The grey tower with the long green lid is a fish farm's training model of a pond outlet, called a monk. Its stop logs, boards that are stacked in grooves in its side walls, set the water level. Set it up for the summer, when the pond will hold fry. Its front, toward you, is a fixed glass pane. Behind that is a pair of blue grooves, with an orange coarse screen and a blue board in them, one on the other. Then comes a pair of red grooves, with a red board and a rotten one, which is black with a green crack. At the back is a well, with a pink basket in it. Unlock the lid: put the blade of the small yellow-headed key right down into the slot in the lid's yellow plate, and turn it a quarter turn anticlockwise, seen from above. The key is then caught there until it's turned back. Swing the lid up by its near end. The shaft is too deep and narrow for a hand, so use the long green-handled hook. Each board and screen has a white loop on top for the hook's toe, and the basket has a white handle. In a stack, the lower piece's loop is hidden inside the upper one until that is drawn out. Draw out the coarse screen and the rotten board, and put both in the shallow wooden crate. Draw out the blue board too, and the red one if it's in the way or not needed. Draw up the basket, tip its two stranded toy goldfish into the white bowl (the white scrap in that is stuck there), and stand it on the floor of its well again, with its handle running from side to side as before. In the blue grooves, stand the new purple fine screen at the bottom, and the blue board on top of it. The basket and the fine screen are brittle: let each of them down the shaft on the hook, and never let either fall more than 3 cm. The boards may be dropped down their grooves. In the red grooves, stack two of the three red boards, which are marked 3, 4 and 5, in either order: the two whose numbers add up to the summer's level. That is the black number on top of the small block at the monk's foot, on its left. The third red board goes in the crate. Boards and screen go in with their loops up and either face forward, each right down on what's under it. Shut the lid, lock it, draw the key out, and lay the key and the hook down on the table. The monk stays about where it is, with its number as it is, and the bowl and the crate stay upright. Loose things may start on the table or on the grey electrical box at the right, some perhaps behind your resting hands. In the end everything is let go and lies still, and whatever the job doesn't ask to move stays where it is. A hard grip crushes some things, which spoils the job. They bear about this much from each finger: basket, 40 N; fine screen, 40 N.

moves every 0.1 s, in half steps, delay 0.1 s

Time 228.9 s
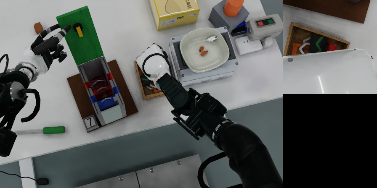C573 R505767355479597511447479582034e553692280 L446707360564484575457574552064e411677247

hold
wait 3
R504470499 L505498485502500498481
R509442496 L513498470505500497481
R511448505 L509504475503500497492
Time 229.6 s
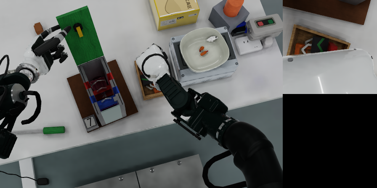C573 R505764353480597511447480582034e557690282 L447706359564483575458573553048e410678246

R510450500502488498500 L514504466514498491500
R501444484503474495500 L523500452528498484500
R503444484508466492500 L525514440531496488500
R503456486508464492500 L521520443531492497500
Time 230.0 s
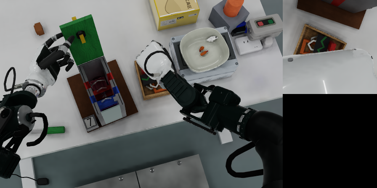C573 R505754351481598510436480574034e567681286 L451704352561467572461567563044e406685239

R499462485508466493500 L526526438525494499500
R497464485508468493500 L529532433517496498500
R498474491505480495500 L523526452507498497500
R498472491505478495500 L519528461514496501500
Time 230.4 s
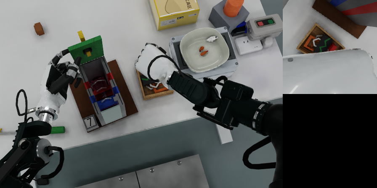C573 R505748347484598510420481556034e573674288 L455707340558455568458555572044e406697229

R494468482506466493500 L519522461530492503500
R496462483508464492500 L527540453529502508500
R496462483508464492500 L527548451525510516500
R494462480508464493500 L517542461524506522500
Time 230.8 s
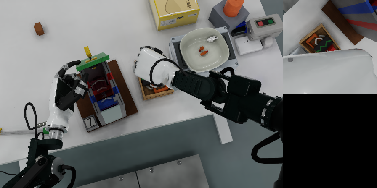C573 R503741343487599511406484532034e576668289 L460711331562445556455533583044e409704223

R496462483508464493500 L513536470524502522500
R496462483508464492500 L512532474523504526500
R494462482508464492500 L512536472521504527500e518522483
R492462482508464492500 L510536474512508529500e507514479
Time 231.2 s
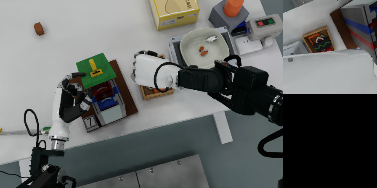C573 R502736338489599512401488508034e577663289 L462716326573448545454512588044e411707221

R494462482508464492500 L506538475505510532500
R493462484508464492500 L498532479502504535500
R493462484508464492500 L498528483500498537500
R491462484508464493500 L500524482500494537500e486496479
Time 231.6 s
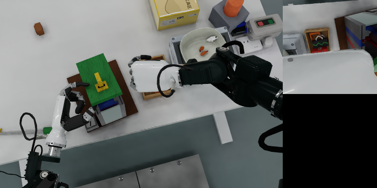C573 R501729334492599514402495481034e576657290 L463723321585465540456497590044e410707218

R490462481508464493500 L500526482500492537500e491502476
R492478490505478495500e481474504 L496536481495480511500
R494490499502494498500e485482503 L494540480494472489500
R493492503 L502546480493472478500
